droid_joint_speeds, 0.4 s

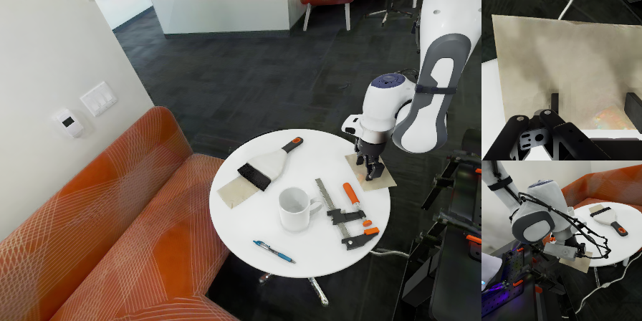R joints -16 42 0 -141 -21 182 -34, 413 -83 7, 0 1 -100, -63 78 0, 69. Camera 354 528 718, 50 -48 -72, -82 -54 -20

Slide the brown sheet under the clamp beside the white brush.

[-0.11, 0.06, 0.09, 0.21, -0.25, -0.17, -0.28, 0.22]
